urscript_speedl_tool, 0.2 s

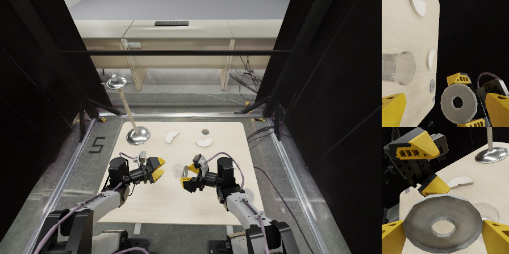R -24 671 301, -92 24 32, 39 34 86, 71. L -135 677 337, 87 19 46, 19 -98 5, 77. Camera 830, -1 76 64, 100 1 0

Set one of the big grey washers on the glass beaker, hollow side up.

speedl(in_tool([-0.018, 0.015, 0.021, -0.26, -0.44, 0.29]), a=5) # right
rq_move(80) # right
speedl(in_tool([0.058, -0.066, -0.025, 0.54, 0.24, 0.37]), a=5) # left
rq_move(48) # left
